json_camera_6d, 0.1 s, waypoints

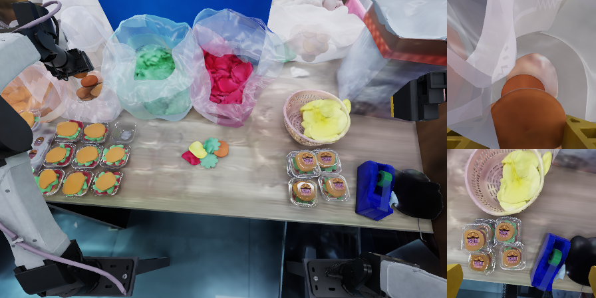R 348 -71 333, 0 2 100, 100 -2 1, 94. L -486 -266 653, -27 -14 95, 90 -38 20, 47. Camera 569, 1 -46 -89
{"right": {"position": [0.348, -0.071, 0.333], "rotation": [-0.022, -0.999, 0.023, 1.000, -0.022, 0.005], "gripper": 0.094}, "left": {"position": [-0.486, -0.266, 0.653], "rotation": [-0.336, -0.913, -0.233, 0.902, -0.383, 0.199], "gripper": 0.047}}

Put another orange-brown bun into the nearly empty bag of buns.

{"right": {"position": [0.348, -0.071, 0.333], "rotation": [-0.022, -1.000, 0.023, 1.000, -0.022, 0.005], "gripper": 0.094}, "left": {"position": [-0.499, -0.260, 0.686], "rotation": [-0.315, -0.930, -0.190, 0.915, -0.351, 0.199], "gripper": 0.043}}
